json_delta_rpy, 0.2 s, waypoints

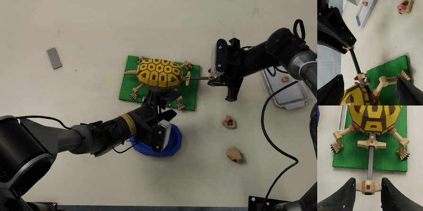R 352 -140 97, 7 55 -83, 99 -13 0, 31. L 275 -34 97, 50 -77 -39, -48 12 -87, 59. Camera 7 -7 865, 33 1 -94, 0 -100 -1

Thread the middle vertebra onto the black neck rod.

{"right": {"position": {"x": 3.1, "y": -0.7, "z": -3.1}, "rotation": {"roll": -0.6, "pitch": -0.2, "yaw": -1.0}, "grip": 0.24}, "left": {"position": {"x": 0.1, "y": 0.1, "z": 0.0}, "grip": 0.60}}
